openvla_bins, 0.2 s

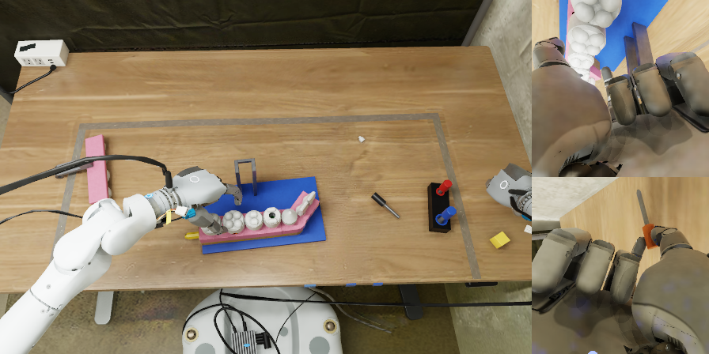R 602 41 1061, 65 3 76, 40 84 -37, 10, tips -58 -156 223, -56 -174 225, -31 -146 129, -10 -149 126, 9 -156 117. L -86 85 951, 25 50 83, 39 -84 39, 58, tips -58 131 220, -57 201 221, -20 149 122, 1 151 118, 20 157 110. Camera 1036, 0 -42 -91

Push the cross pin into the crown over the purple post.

100 130 108 131 123 110 0 128 128 128 128 128 128 128 128 128 128 128 128 128 128 128 127 126 118 97 134 116 163 128 128 128 128 128 128 128 128 128 128 128 128 128 128 128
